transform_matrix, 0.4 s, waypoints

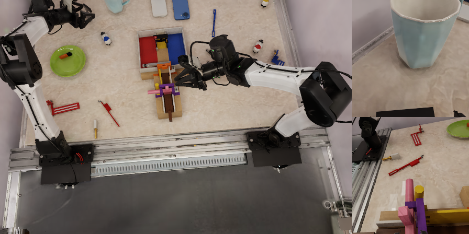R 205 -45 157, -9 93 -35, 98 3 -18, 18. L 596 315 77, 57 -65 -51, -74 -68 4, 73. Camera -143 -11 912, 28 -2 -96, -8 -100 0
right matrix: 0.154 0.984 -0.094 0.205 0.357 0.033 0.934 -0.045 0.921 -0.177 -0.346 0.157; gripper: 0.018
left matrix: 0.366 -0.735 0.571 0.596 -0.352 -0.677 -0.647 0.315 0.862 0.036 -0.506 0.077; gripper: 0.073

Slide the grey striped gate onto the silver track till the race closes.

right matrix: 0.153 0.984 -0.094 0.205 0.356 0.033 0.934 -0.045 0.922 -0.177 -0.345 0.157; gripper: 0.017
left matrix: 0.345 -0.716 0.607 0.605 -0.355 -0.698 -0.622 0.313 0.869 -0.001 -0.495 0.083; gripper: 0.074
